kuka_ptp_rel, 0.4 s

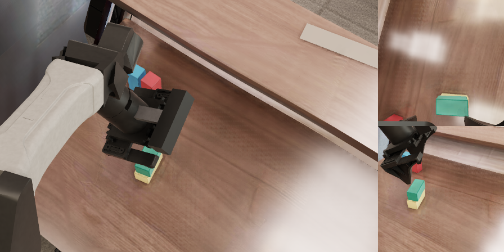R joints 19 90 67 -60 27 96, 300 65 96, 25 -39 -89, -96 -24 -17, 74. Camera 56 -212 834, 37 27 -89, 59 -80 0

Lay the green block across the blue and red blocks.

PTP_REL {A1 -0.06, A2 0.97, A3 0.30, A4 -0.04, A5 -0.14, A6 -0.26}
GRIP(73.3)
